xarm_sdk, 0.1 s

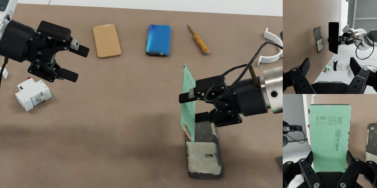R 440 -71 122, 3 89 -46, -1 -46 -89, 79. L 478 156 200, -7 -92 -39, -4 -38 92, 87. Camera 9 4 717, 62 4 -79, 7 -100 1
right.set_servo_cartesian([440.0, -70.9, 122.0, -117.3, -0.5, -1.9])
right.set_gripper_position(762)
left.set_servo_cartesian([477.8, 155.9, 200.4, 112.7, -0.3, -4.7])
left.set_gripper_position(847)

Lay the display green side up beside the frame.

right.set_servo_cartesian([424.4, -104.2, 119.0, -129.1, -1.3, -0.7])
right.set_gripper_position(659)
left.set_servo_cartesian([462.3, 192.1, 216.9, 121.7, 0.2, -4.3])
left.set_gripper_position(850)
